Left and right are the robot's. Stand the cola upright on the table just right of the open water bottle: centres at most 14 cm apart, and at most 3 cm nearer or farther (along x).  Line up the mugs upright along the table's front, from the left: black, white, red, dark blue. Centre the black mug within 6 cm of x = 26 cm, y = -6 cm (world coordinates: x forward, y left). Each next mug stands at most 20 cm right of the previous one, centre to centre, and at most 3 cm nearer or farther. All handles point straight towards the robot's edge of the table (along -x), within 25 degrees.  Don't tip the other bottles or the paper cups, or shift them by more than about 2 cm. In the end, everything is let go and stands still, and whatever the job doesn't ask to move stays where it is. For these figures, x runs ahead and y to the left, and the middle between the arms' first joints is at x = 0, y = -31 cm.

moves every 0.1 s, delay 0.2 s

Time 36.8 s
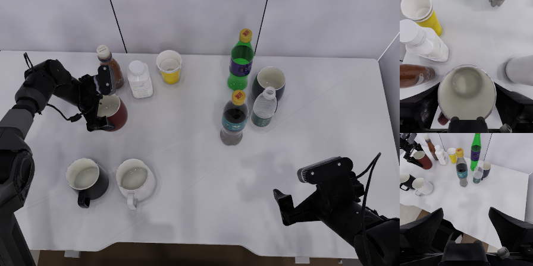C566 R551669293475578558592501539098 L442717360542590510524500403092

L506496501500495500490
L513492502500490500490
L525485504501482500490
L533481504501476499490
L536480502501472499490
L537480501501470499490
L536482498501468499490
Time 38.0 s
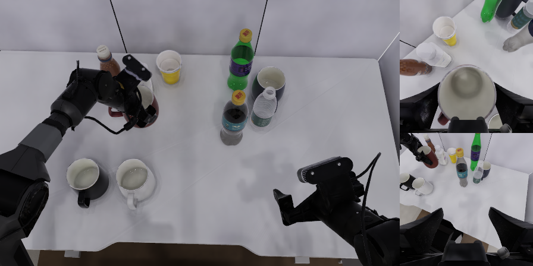C566 R551669293475578558592501539098 L465704357527591531577499436092

L526496483503470499490
L526498480503470499490
L525502476502470499490
L523506472502469500490
L520510469501470500490
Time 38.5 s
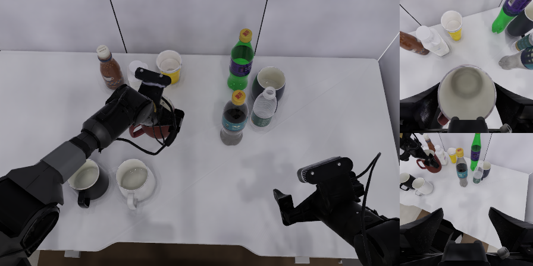C566 R551669293475578558592501539098 L476702348512591540596499474092

L517513468501471500490
L515519466501471501490
L514525464500471501490
L511534461500470502490
L509539459499470502490
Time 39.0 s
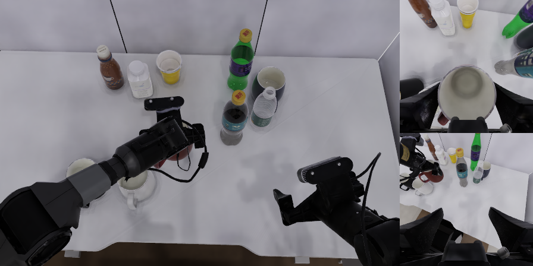C566 R551669293475578558592501539098 L484704333495591542599498516092

L506541462499473503490
L503541467499476504490
L499540480500485504490
L496539490501492504490
L494532497501498504490
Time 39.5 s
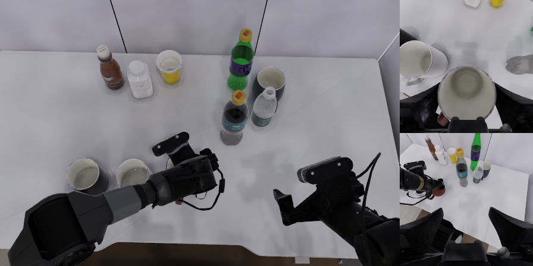C566 R551669293475578558592501539098 L489717316480591536585497553092

L496525501501501503490
L497516501501502502490
L497511501501503503490
L496508501501502503490
L496508501501502503490
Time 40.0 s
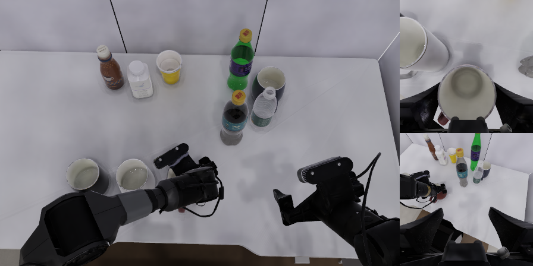C566 R551669293475578558592501539098 L489725314478591535582498558092

L496508500500502503490
L496508500500503503490
L496506500500503503490
L497504500
hold
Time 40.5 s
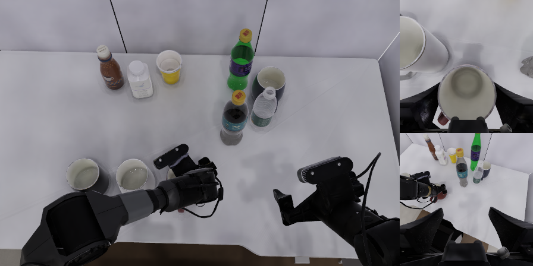C566 R551669293475578558592501539098 L488727314477591535582499557092

hold
hold
hold
L500500500500500500514
L500500500500500500508
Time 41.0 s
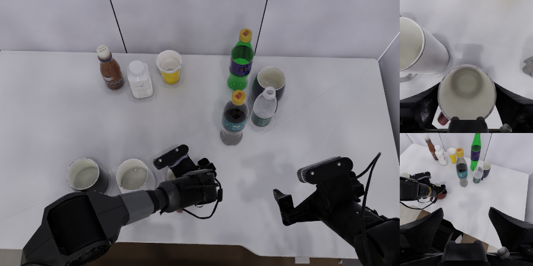C566 R551669293475578558592501539098 L488727314476590536583499556092

L500500500500500500507
hold
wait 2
R500500510498501498500 L501489497
R501500519496502497500 L502478495
R503498537494504494491 L502465494
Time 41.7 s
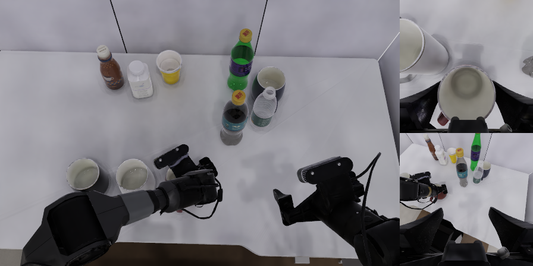C566 R551670293475578557592501539098 L488727314476590537583499556099

R505496549492505492491 L502458493499499499500
R506497560491506491481 L492456494499502498500
R509499567490507490485 L482456495499505497500
R511503571491507490478 L465456496498509497500
R513505573492506490484 L450457495497511499500
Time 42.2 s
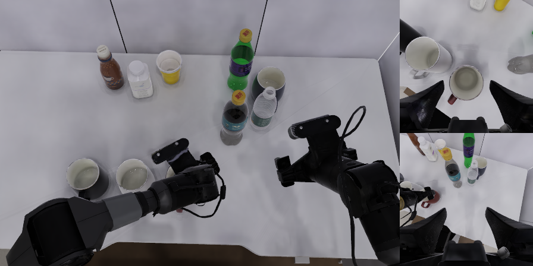C566 R551671311485587547594499533080 L488712313479590539585497553099

R513509574495506491477 L438460495497512500500
R513512574496506492484 L435462494497513501500
R513517573499505493489 L432466492498514501500
R512520572501505494500 L432468491499515501500
R510523568503504495500 L430471489502515501500
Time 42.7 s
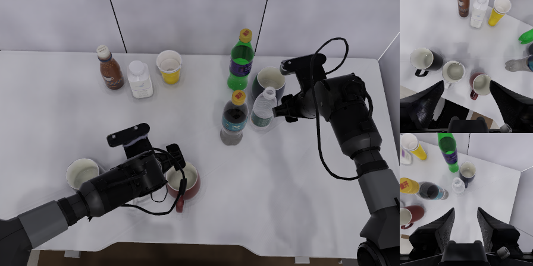C566 R556677342498593536596492525046 L468693313489591541593495537099

R507524565504504495500 L430474489504516501500
R504526560504504495500 L434478488506515502500
R501528557505504496500 L439481489509515502500
R499525544504503496500 L448484489511514502500
R498521533502503496500 L454486490512513503500
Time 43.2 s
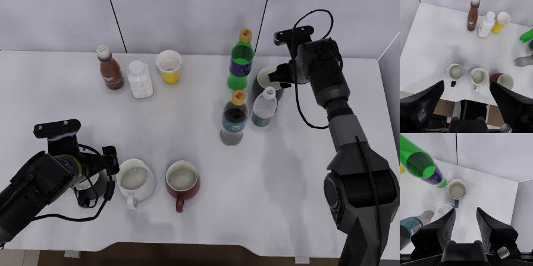C566 R558691369506593537597486521044 L438680311496588547598496517099

R499517521501502497500 L465489491511510503500
R500516513501502497500 L472491492510508503500
R500508507 L480493495509506503500
R500499505 L486494496508505502500
R498492505503500499500 L493496499505503501500
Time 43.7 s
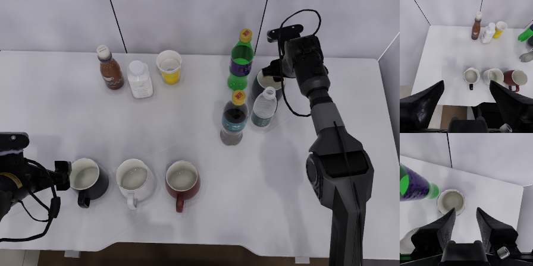C566 R559704379510593535597482518044 L420675307499581559600499502099

R498490505504500500500 L498498501503501499500
R498490504504500500500 L501499503
R498490504503500500500 L501499503
R498492502 L501499503
R499492501 L501499503
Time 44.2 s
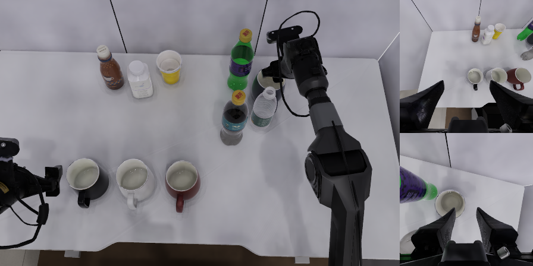C566 R559706380511593536597482518044 L417674306500578562600502497099

R500495500 L501500502
R500496500
R500497500
hold
hold
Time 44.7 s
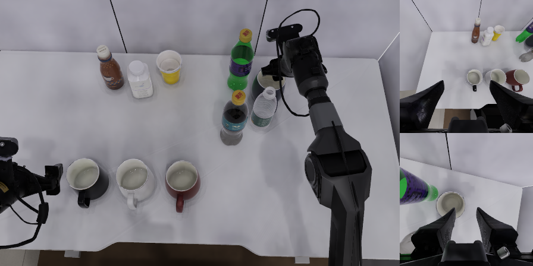C566 R559704380511592537597481518044 L417673306501577563600500498099

hold
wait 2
R503508504
R506515508501501501500
R504524508500500500500
R501532506
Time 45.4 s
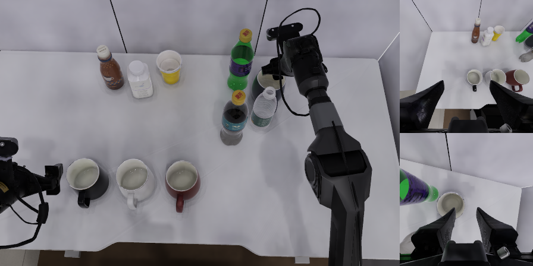C566 R559703381511592538597481518044 L417673306501577563600500498099

R501538505
R502540505
R503538505
R504535505
R504525503
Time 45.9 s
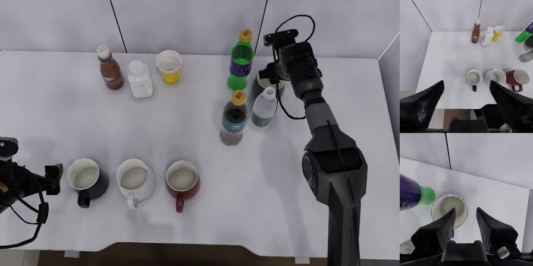C566 R558713383510592538597481518044 L417673306501577563600500498099

R504517501
R505512500498501499460
R505511500498501499460
R505510500498500499471
R504509499498500500490
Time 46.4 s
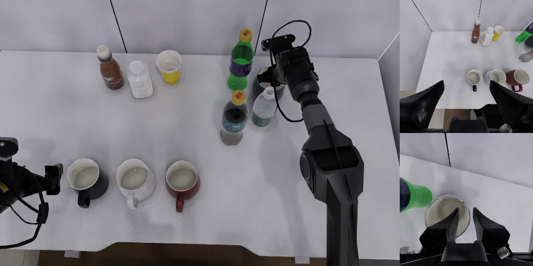C566 R558718384511592538597481518019 L417673306501577563600500498099

R501509499498500500493
R501509499498500500493
R501509498498500500493
R504499498
R508490498
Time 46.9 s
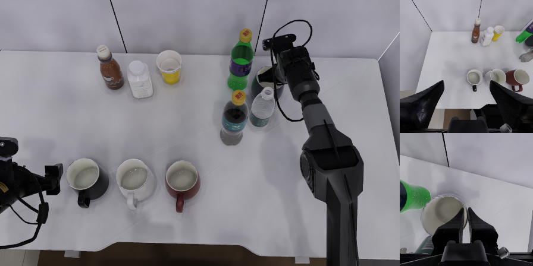C566 R559718385511592539597481518008 L417673306501577563600500498099

R512477498
R516464499
R513466500
R506468502503500501493
R498471506506500502493
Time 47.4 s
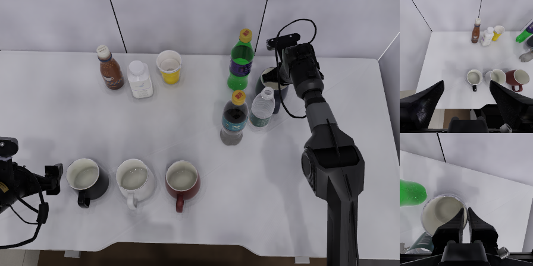C566 R563717383512594532596481519008 L417673306501577563600500498099

R496472506507500502493
R495472506507500502493
R495473507507499502493
R496475506506500501493
R497480505505500501493
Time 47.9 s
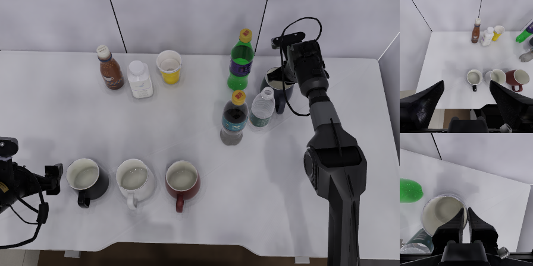C566 R565715383513594531596481519008 L417673306501577563600500498099

R498488504504500501493
R498495501
hold
R499504499
R499505499
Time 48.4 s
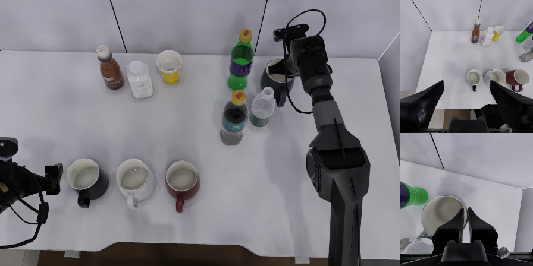C566 R564709384511592537597481517008 L417673306501577563600500498099

R499503499
R500502500
R500502500
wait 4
R506500496
R512499493500501500493
R517497489500502500493
R521493489
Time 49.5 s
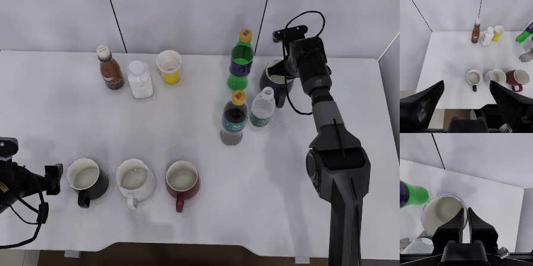C566 R564710383511593536597481518008 L417673306501577563600500498099

R522492488501503500493
R521493487
R519494484501502500493
R518495483501502500493
R518496480502503500493
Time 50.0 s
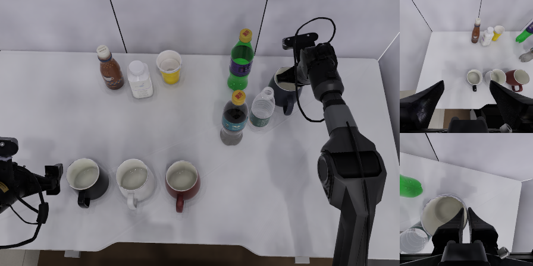C566 R570710377512593535597482516008 L417673306501577563600500498099

R518496479502503500493
R517497476502503499493
R516497475501503499493
R513498473501503498493
R511499471501503498493
